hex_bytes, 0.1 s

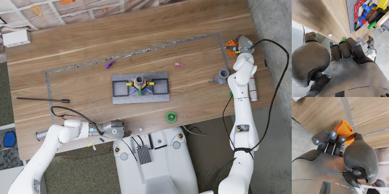R 471 1296 502, -21 96 17, -81 -7 -58, 44, tips -53 -132 240, -52 -191 240, -11 -127 172, 11 -127 167, 23 -134 139. L -122 1286 33, 15 94 29, 96 -22 20, 54, tips -79 133 220, -78 200 222, -32 148 127, -13 151 125, 2 166 111. Camera 1384, 0 99 16, 100 0 0

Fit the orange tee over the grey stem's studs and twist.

7D588A7698D9836789FFF800800800800800800800800800800800800800800800800800800800800800677800800800800800800800800800800800800800800800
